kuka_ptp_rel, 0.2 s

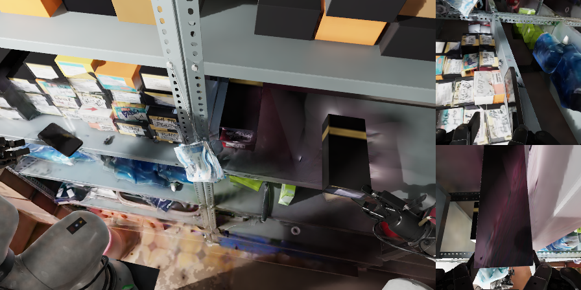R joints 67 -55 -126 -144 38 121 -61, 386 -362 415, 49 87 1, 0 1 -100, 67. L joints 63 40 15 -104 -58 75 -114, 321 686 435, 61 -75 -24, -12 21 -97, 45. Camera 4 -13 1200, 50 11 -86, 20 -98 0

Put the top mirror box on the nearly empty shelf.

R: PTP_REL {A1 0.22, A2 -0.10, A3 -0.32, A4 0.07, A5 -0.08, A6 0.05, A7 -0.19}
R: GRIP(27.2)
L: PTP_REL {A1 0.61, A2 1.78, A3 -0.26, A4 1.66, A5 -0.08, A6 -1.20, A7 -0.96}
L: GRIP(44.9)
